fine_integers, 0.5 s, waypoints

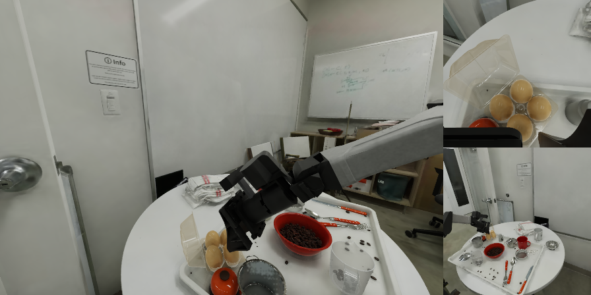R 603 234 98, 70 15 -70, 19 -98 -2, 61. Camera 408 533 426, 62 -75 -24, -77 -64 1
60262,23410,9757,-28048,-2606,-11768,6051

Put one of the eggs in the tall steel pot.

61421,23204,6458,-28134,-2376,-11817,6032
